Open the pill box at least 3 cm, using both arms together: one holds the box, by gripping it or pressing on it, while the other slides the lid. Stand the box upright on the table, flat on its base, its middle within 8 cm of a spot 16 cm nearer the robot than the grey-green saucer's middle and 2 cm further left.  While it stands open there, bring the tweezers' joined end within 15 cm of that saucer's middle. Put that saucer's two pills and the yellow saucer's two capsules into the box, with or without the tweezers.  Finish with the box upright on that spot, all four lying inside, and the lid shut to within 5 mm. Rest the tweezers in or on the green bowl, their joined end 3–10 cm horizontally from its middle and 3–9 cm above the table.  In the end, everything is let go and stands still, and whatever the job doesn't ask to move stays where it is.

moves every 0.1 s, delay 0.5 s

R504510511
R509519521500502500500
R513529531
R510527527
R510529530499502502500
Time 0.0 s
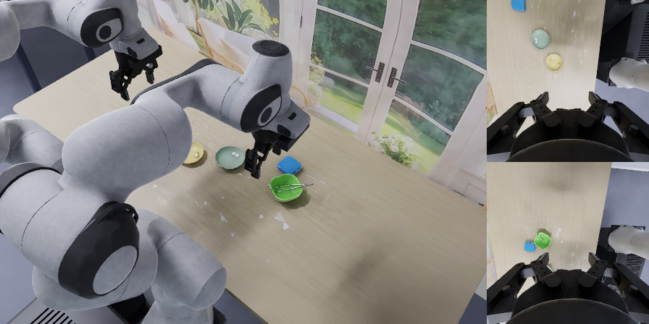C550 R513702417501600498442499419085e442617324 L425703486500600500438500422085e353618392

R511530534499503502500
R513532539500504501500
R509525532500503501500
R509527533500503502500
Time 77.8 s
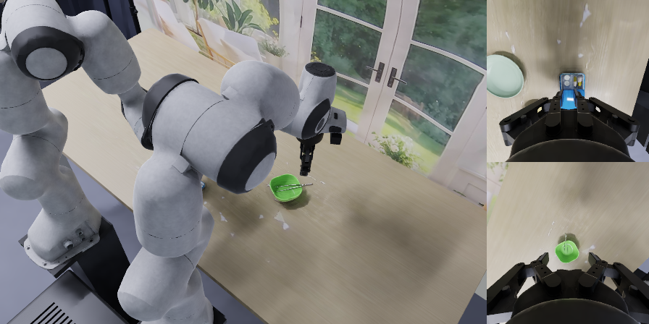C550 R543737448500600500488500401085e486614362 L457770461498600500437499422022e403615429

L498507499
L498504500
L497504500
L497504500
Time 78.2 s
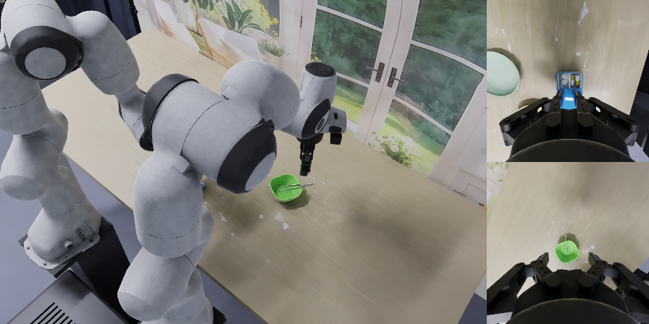C550 R543737448500600500488500401085e486614362 L456771460497600499438498421022e403615429

L497504500
L497504500
L497504500
L496504500
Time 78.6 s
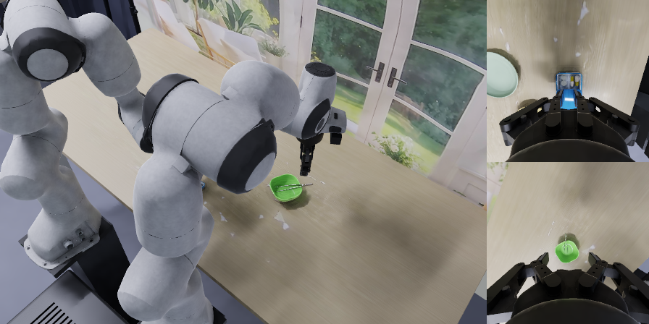C550 R543737448500600500488500401085e486614362 L456771460498600499438498421022e404615428

L496504501
L503504496
L510504490
L516504487
L518504485
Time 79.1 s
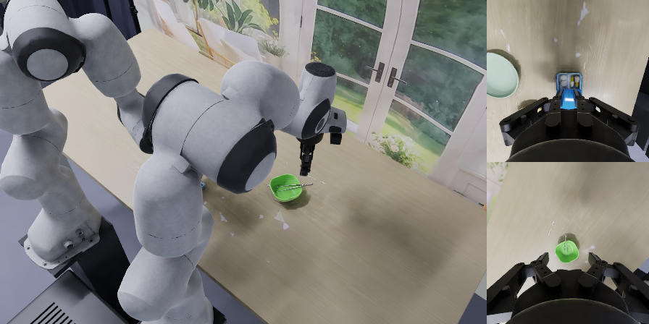C550 R543737448500600500488500401085e486614362 L456771459499600500438499421022e404615428

L518504486
L514504489
L512504491
L510504492
L510504492500497500500
L511505492500497500500
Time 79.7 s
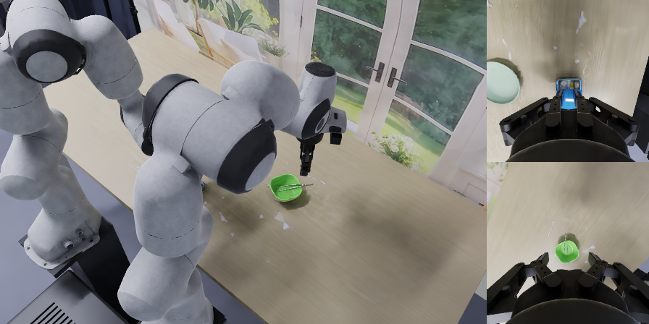C550 R543737448500600500488500401085e486614362 L459771457500600500436500423022e405615427

L512505491500497501500
L511505492
L508505493
L505505494
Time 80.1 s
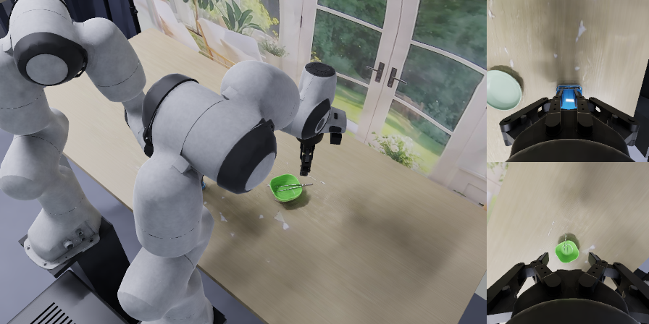C550 R543737448500600500488500401085e486614362 L462771455500600500436500423022e406616426

L503505495
L502505495
L502505495
L502505495
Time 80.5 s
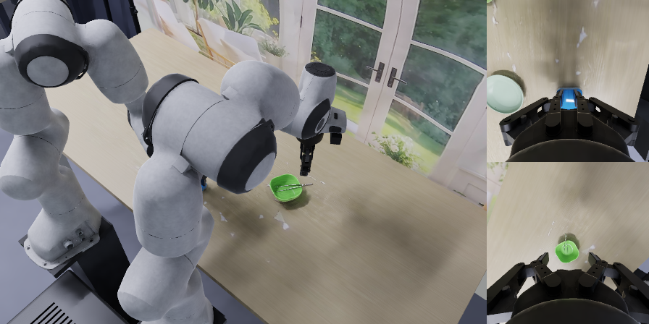C550 R543737448500600500488500401085e486614362 L465771453501600501436501423022e407616426

L502505495
L502505495
L501487496
L500470497
L495454502
L490441506499498499500
L481436512498497498540
L474437515497497497540
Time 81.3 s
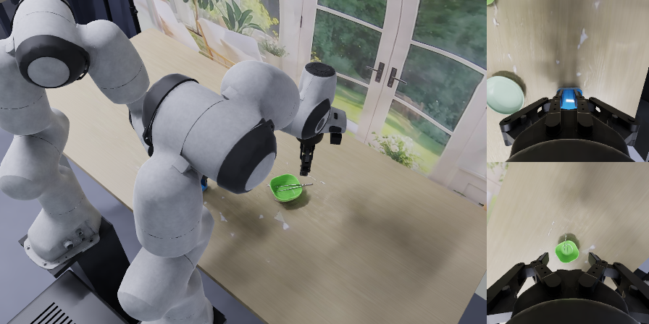C550 R543737448500600500488500401085e486614362 L465771453501600501437501423022e406616426

L476455510497497497540
L481472502498497497540
L487486495499498498540
L491494493499499499531
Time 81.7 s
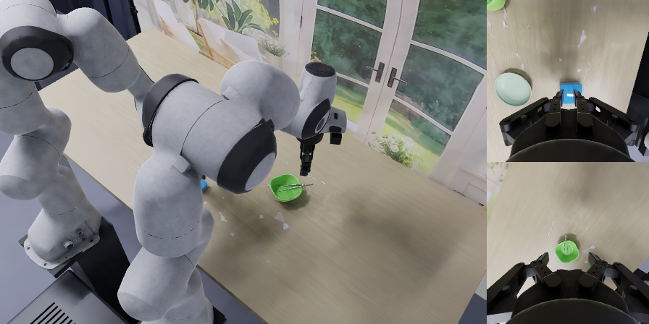C550 R543737448500600500488500401085e486614362 L465760456497600502436500423026e395613428

L493497494500499500521
L494497496500499500512
L496496496
L498495497
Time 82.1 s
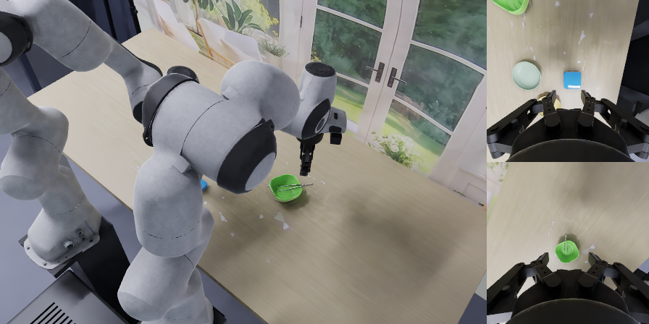C550 R543737448500600500488500401085e486614362 L461750460500600501438500422059e379610430

L499496498
L499498499
hold
hold
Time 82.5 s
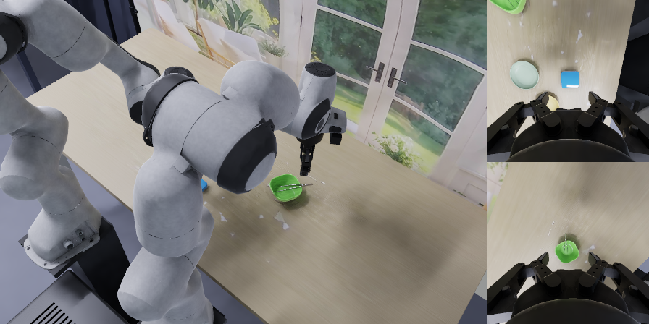C550 R543737448500600500488500401085e486614362 L459750459499600500438500422085e377610430

L500501502
hold
hold
hold
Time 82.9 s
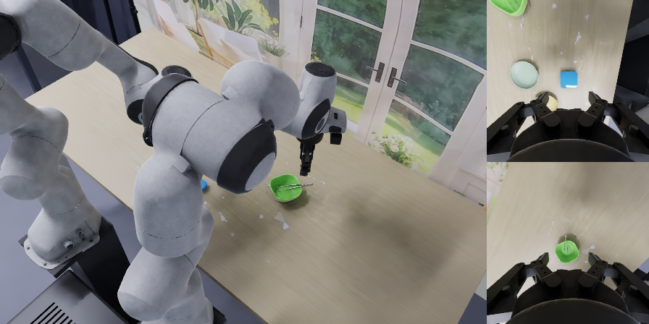C550 R543737448500600500488500401085e486614362 L459749458500600500438500421085e375610430

hold
hold
hold
hold
hold
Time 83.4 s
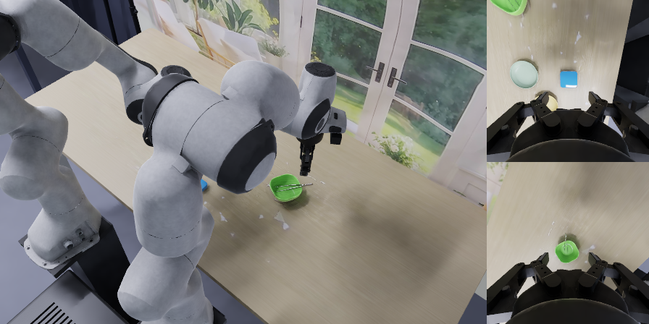C550 R543737448500600500488500401085e486614362 L458749458500600500438500421085e374610430

hold
hold
hold
hold
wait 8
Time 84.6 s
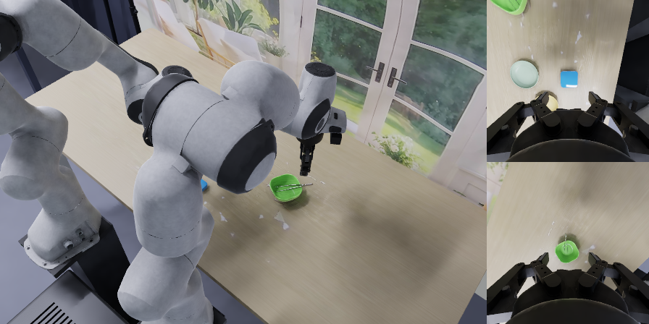C550 R543737448500600500488500401085e486614362 L458749459500600500438500421085e375610430

hold
hold
hold
hold
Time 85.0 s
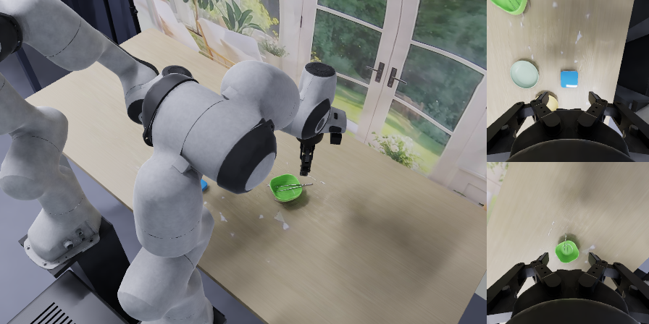C550 R543737448500600500488500401085e486614362 L459749459500600500438500421085e375610430

hold
hold
hold
hold
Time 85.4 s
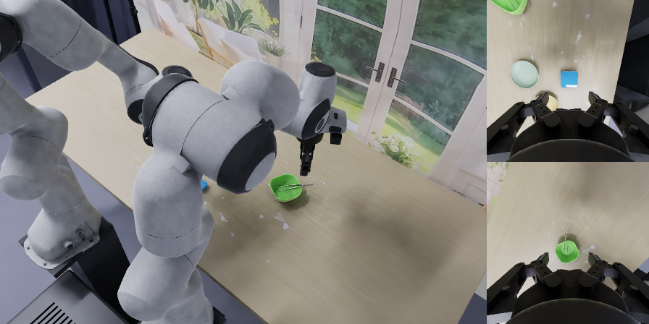C550 R543737448500600500488500401085e486614362 L459749459500600500438500421085e375610430

done
